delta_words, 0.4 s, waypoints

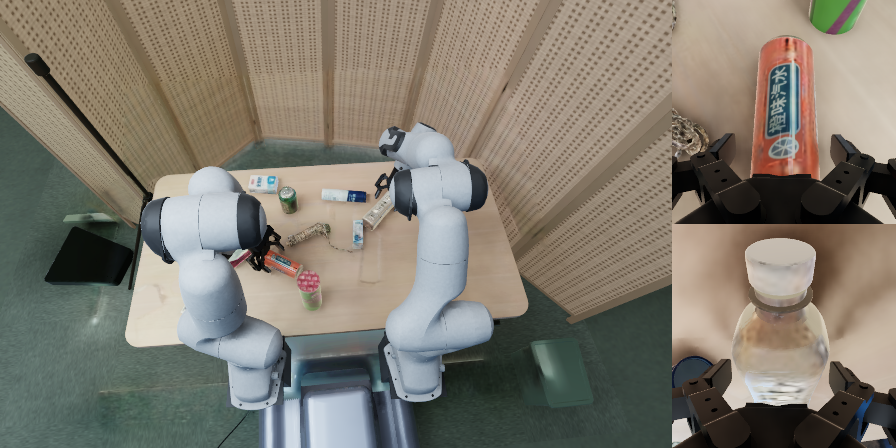R 197 1188 738, -36 83 -43, 76 -1 -65, 85. L -217 1186 498, 48 84 -24, -45 0 -90, 85. Camera 1218, 0 88 48, 100 0 0

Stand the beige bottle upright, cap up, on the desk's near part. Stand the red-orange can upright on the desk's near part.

R down 2 near 3 tipaway 1 tipright 1 L left 1 down 4 near 1 tipaway 1 cw 1 tipleft 1
